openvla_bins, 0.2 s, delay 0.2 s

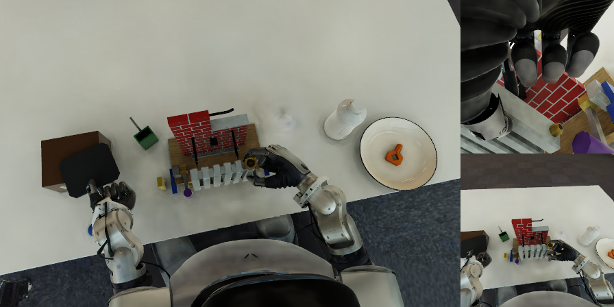R 36 34 610, -89 25 37, 20 97 -16, 23, tips -5 -72 136, -7 -109 136, 3 -76 82, 19 -75 79, 34 -83 75. L -291 65 647, -61 -76 24, 5 26 96, 21, tips -10 79 132, -11 113 131, 1 81 78, 15 83 79, 31 83 74. Camera 718, 0 -28 -96

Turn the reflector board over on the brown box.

164 130 115 132 128 135 25 128 128 128 128 128 128 128 128 128 128 128 128 128 128 128 128 128 128 128 127 128 0 128 128 128 128 128 128 128 128 128 128 128 128 128 128 128
